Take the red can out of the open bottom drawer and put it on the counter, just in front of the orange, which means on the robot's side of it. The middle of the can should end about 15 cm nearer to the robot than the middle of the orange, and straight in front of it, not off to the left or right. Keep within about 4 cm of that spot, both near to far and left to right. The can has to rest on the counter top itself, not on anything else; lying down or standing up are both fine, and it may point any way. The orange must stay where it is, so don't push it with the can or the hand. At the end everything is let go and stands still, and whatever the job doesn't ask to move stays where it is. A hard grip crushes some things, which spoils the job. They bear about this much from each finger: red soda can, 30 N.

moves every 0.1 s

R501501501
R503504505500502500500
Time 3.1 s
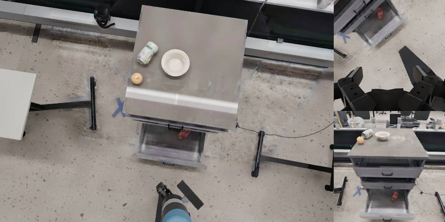C582 R509710199499600501568502426085

R507510512501503500500
R511517520501506501500
R516526528502508501500
R521535535502511501500
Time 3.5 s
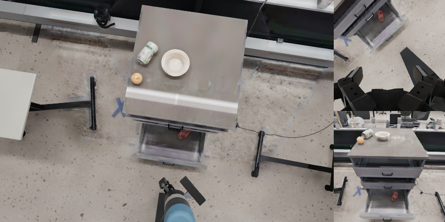C582 R512713203499600503565503424085

R525544541502513502500
R529553546503516502500
R532562549503518502500
R534571551503520503500
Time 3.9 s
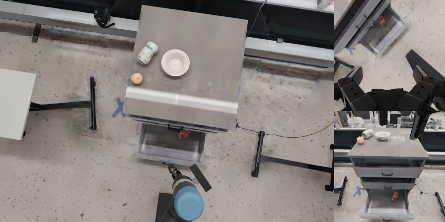C582 R518724215498600506555506417085

R535580551504522503500
R535588549504523503500
R535594545504525504500
R533600541505526504500
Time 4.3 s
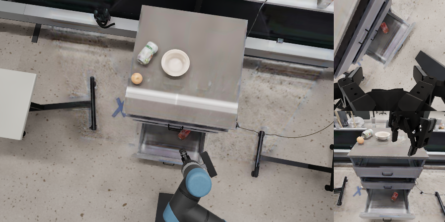C582 R526741226498600510541510409085

R531605535505527505500
R528608528505528505500
R524611521505529505500
R519611513505529506500
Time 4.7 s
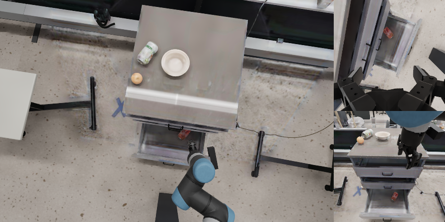C582 R535768236497599516516516403085

R515610505505529506500
R509608497505529507500
R504604490505529507500
R499599483505529507500
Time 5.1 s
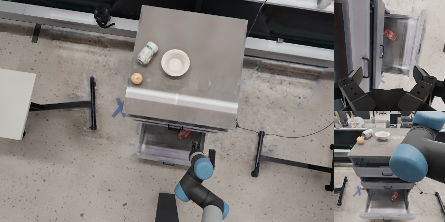C582 R538794237497598521492521403085

R494593478505529507500
R490586473505528507500
R486578469505527508500
R482570466505526508500
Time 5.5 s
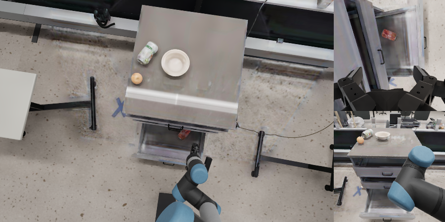C582 R537813233497597526471524407085

R479562464505525508500
R477554463505524507500
R476546463505523507500
R476539464504522507500
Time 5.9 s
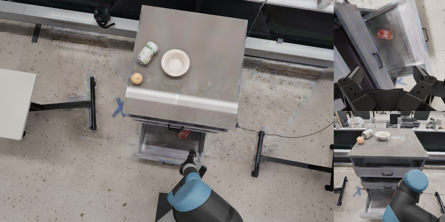C582 R532828224497595532449526418085

R476532466504520507500
R477526468503518506500
R479520471503516506500
R481516474502514505500
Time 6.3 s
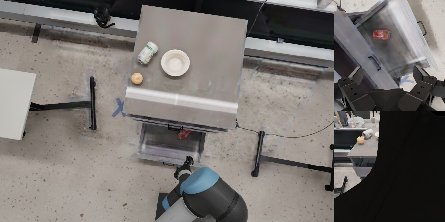C582 R528835217498594535436526427085

R483512478502511505500
R486509482501509504500
R489506487501506503500
R492504491500504502500
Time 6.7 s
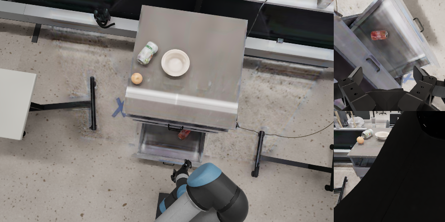C582 R525837213498593537430526433085

R494502493
R496501495
R497501496
R497501496
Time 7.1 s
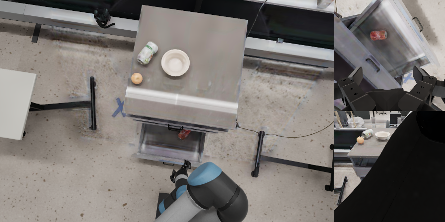C582 R524838212498593537429525434085

R497500497
R498500498
hold
hold
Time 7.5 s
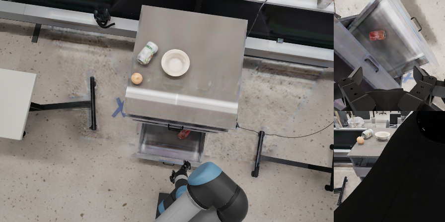C582 R523838212498593537429524434085

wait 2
R501502501500501500500
R504508505500503501500
R507517510500506502500
R511530516500510504500
R515543523500515506500
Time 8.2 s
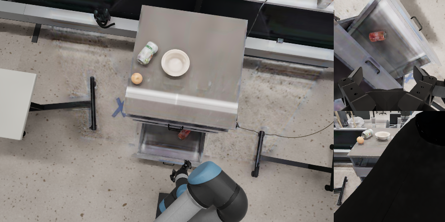C582 R524840213498593537426523437085

R518555529500519508500
R521566535500523509500
R523576540500527511500
R524584544500530512500
